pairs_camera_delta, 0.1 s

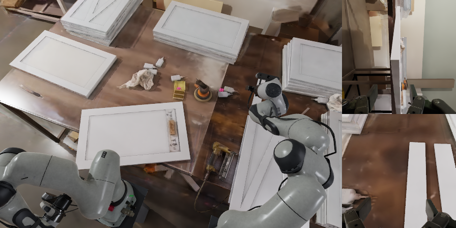R 539 -147 1323, 19 -10 98, 95 27 -16, 88. L -506 355 1166, 45 -79 42, 0 -47 -88, 56. Camera 1203, 0 -47 -88

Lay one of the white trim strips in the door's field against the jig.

R: position x=+31 y=-7 z=+30 rotation rx=-0.4 ry=+0.3 rz=+2.0 grip=-1 | L: position x=+0 y=+0 z=+0 grip=-1
